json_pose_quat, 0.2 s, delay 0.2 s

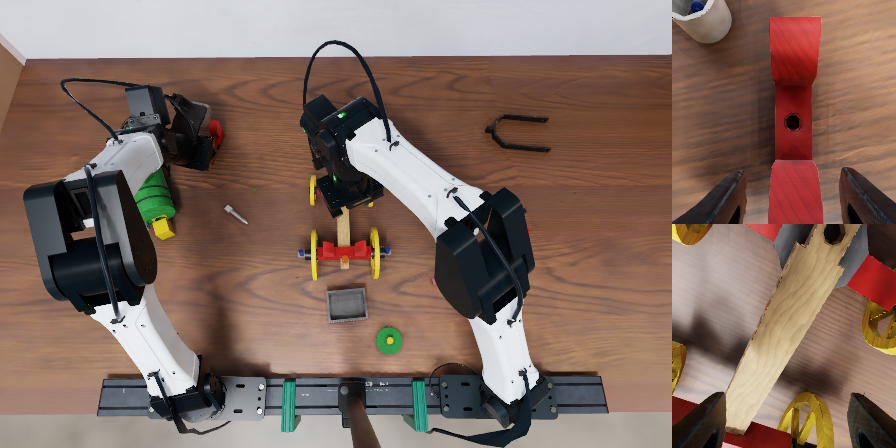R 342 3 94, -7 -1 -100, 44 -90 -2, 54. L 491 316 48, 48 -12 -87, -26 -97 -1, 44. Camera 56 27 794, 34 0 -94, 0 -100 0
{"right": {"position": [0.342, 0.003, 0.094], "rotation": [0.001, -0.974, -0.224, 0.034], "gripper": 0.054}, "left": {"position": [0.491, 0.316, 0.048], "rotation": [0.030, 0.958, -0.126, 0.255], "gripper": 0.044}}

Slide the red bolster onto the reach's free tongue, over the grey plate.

{"right": {"position": [0.317, 0.001, 0.120], "rotation": [0.002, -0.909, -0.416, 0.018]}, "left": {"position": [0.490, 0.316, 0.046], "rotation": [0.031, 0.959, -0.124, 0.254]}}
